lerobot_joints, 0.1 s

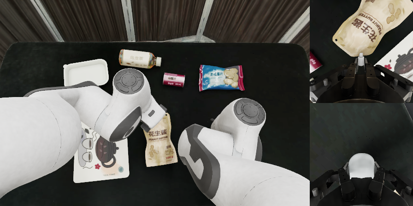R joints -33 -17 48 -169 29 154 67, 321 -210 86, 0 0 -100, -82 57 0, 59. L joints 22 4 -48 -151 8 158 52, 402 46 97, 7 -4 -100, -77 63 -8, 15. Camera 157 -9 857, 37 2 -93, 5 -100 0
{"right_j1.pos": -32.9, "right_j2.pos": -16.8, "right_j3.pos": 48.2, "right_j4.pos": -168.5, "right_j5.pos": 29.4, "right_j6.pos": 154.1, "right_j7.pos": 66.7, "right_grip.pos": 69, "left_j1.pos": 22.3, "left_j2.pos": 4.0, "left_j3.pos": -47.6, "left_j4.pos": -150.6, "left_j5.pos": 7.6, "left_j6.pos": 157.6, "left_j7.pos": 52.2, "left_grip.pos": 18}

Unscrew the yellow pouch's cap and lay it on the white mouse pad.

{"right_j1.pos": -32.1, "right_j2.pos": -14.8, "right_j3.pos": 53.5, "right_j4.pos": -168.2, "right_j5.pos": 30.9, "right_j6.pos": 156.3, "right_j7.pos": 71.5, "right_grip.pos": 23, "left_j1.pos": 23.9, "left_j2.pos": -3.8, "left_j3.pos": -48.5, "left_j4.pos": -154.3, "left_j5.pos": -7.6, "left_j6.pos": 157.9, "left_j7.pos": 62.4, "left_grip.pos": 0}
